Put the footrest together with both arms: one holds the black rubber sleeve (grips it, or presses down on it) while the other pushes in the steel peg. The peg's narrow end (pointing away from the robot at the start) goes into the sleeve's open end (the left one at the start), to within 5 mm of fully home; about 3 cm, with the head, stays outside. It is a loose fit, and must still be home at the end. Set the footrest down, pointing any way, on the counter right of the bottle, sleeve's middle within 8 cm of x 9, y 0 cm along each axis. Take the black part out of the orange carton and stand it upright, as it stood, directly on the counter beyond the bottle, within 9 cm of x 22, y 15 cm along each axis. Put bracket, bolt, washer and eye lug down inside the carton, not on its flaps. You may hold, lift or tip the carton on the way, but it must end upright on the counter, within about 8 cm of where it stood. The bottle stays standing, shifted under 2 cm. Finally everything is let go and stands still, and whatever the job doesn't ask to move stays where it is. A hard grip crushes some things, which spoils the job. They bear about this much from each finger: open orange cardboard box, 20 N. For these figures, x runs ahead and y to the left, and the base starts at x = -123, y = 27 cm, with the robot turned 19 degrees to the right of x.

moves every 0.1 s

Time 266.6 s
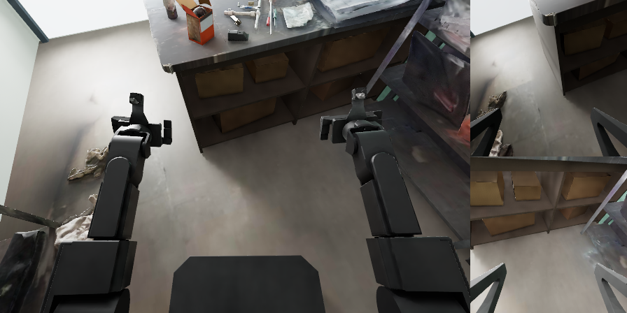C559 R573618357508550586599484500099e582603239 L432618354487550586598518504099e429603236

R501484500e493456498 L498484500e508456498
R501483499e493459498 L499484500e507459499
R500483499e493462498 L500484500e507462499
R499483500e493464498 L500483500e507465499
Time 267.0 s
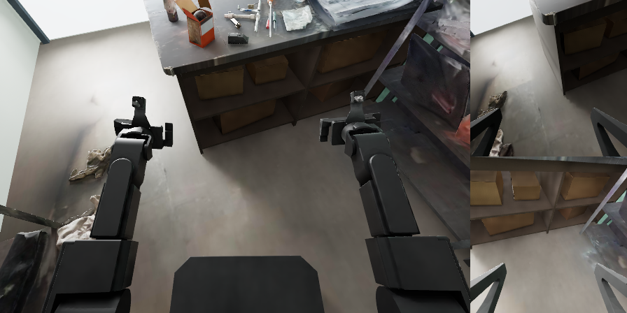C560 R577625351510550586599483498099e584608233 L436626350489551585598518502099e431608232

R498484500e494467499 L500483500e506467499
R499484499e496470499 L499483500e504470499
R501483499e497472498 L499483500e503472499
R500484499e497475499 L499483499e502475499
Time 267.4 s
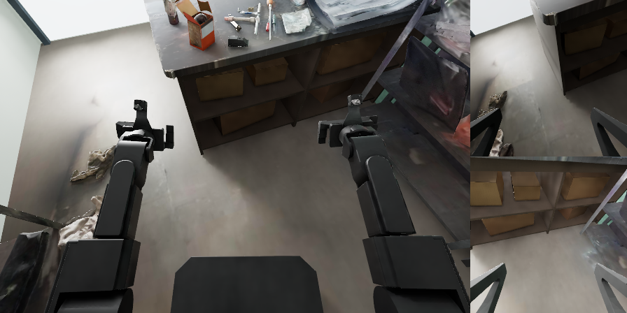C560 R578625349510550586599484498099e583605231 L436626349488551585598518503099e432605230

R499485499e498478499 L501483499e502478499
R499484499e499481499 L500484500e501481499
R500486499e500484499 L500486500e501484499
R500489499e500487499 L500489500e501487499
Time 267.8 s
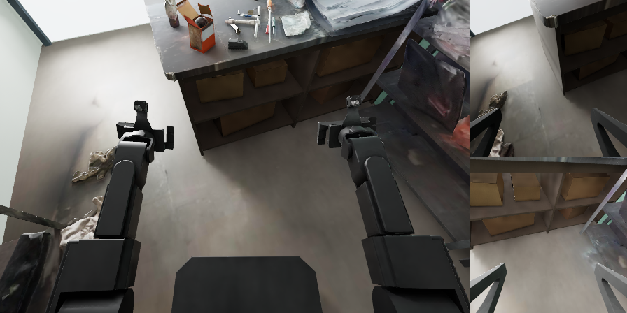C560 R571624351509551586599484499099e577604232 L430625349488551585598518503099e426604231

R500492499e500490499 L501492500e501490499
R500495499 L501495500
R500497499 L501497500
L501498500
hold
R501494495498499500500 L501493496498504501500
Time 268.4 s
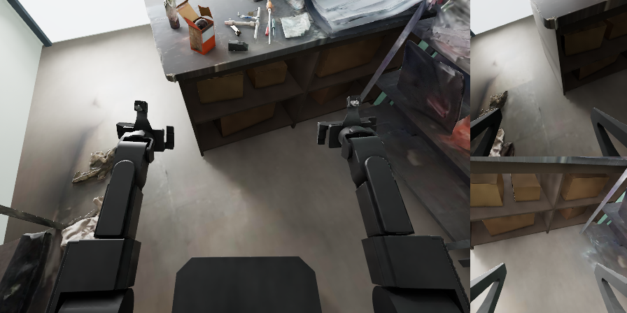C559 R573625354510552585599484499099e579604236 L432626353489553584598518502099e427604235

R503488491496498500500 L500486493496507501500
R507469481493495501500 L497465485493515502500
R515454473489493500500 L493450477489522504500
R523437468489493498500 L486433473488525507500
